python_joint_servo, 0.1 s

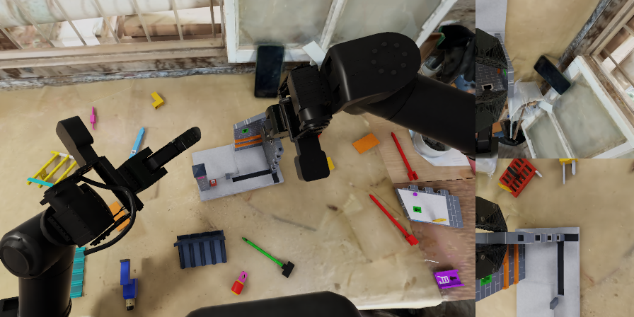R joints -94 -41 85 -101 17 -39 81, 471 -95 142, 26 5 -96, -17 99 0, 14. L joints -9 33 4 -140 132 35 66, 436 89 234, 70 -59 -41, -7 -62 78, 30. Camera 164 16 718, 40 -3 -91, -7 -100 0
right.servo_j([-1.643, -0.724, 1.492, -1.758, 0.294, -0.689, 1.409])
right.gripper.move(0.014)
left.servo_j([-0.158, 0.569, 0.070, -2.448, 2.302, 0.603, 1.146])
left.gripper.move(0.030)

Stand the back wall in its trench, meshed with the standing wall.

right.servo_j([-1.643, -0.717, 1.492, -1.744, 0.298, -0.696, 1.406])
right.gripper.move(0.000)
